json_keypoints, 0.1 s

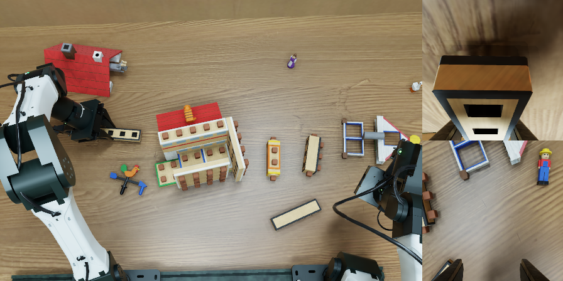R 188 -317 175, 38 -21 -90, -49 -87 -1, 38. L 378 290 30, -7 -51 -86, 99 -11 -1, 31. Camera 34 36 906, 34 -1 -94, -3 -100 0
{"right": {"points": [142.4, -292.1, 283.5, 201.9, -291.7, 175.4, 173.4, -342.2, 175.1]}, "left": {"points": [386.6, 351.1, 132.8, 403.6, 287.6, 29.3, 353.3, 293.3, 29.9]}}

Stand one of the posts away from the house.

{"right": {"points": [142.6, -292.2, 283.4, 201.9, -291.9, 175.2, 173.7, -342.0, 174.9]}, "left": {"points": [386.5, 351.0, 130.8, 388.7, 289.1, 27.5, 368.8, 291.3, 27.7]}}
